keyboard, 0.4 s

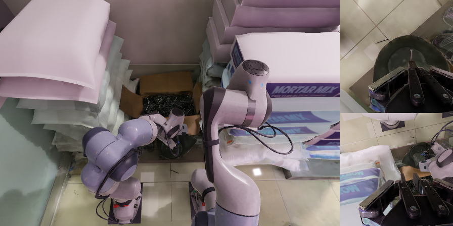R 233 658 384, 1 100 9, -99 0 15, 24. L 16 1133 476, -12 98 -14, -77 0 63, 2. Camera 1379, 1 84 54, 100 -2 0

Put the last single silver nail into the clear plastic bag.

L> a2 f6 w53 i2 e15 l2 x2
